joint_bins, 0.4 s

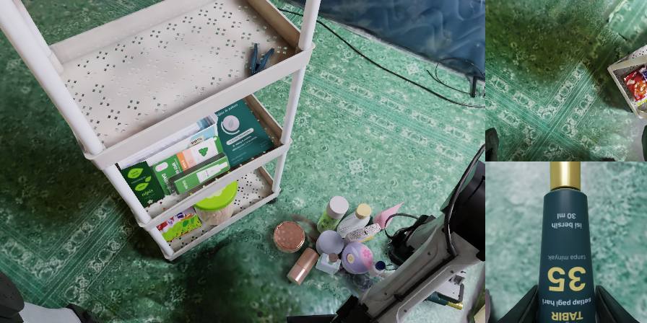R joints -47 123 26 19 29 65, 99 -458 56, -24 -46 -86, -90 44 2, 36. L joints 41 90 110 -89 18 36, 270 395 489, 46 -1 -89, 2 -100 2, 98. Camera -35 -34 945, 49 -2 -87, -4 -100 0

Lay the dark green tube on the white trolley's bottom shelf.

142 54 143 62 91 68 82 128 128 128 128 128 128 255
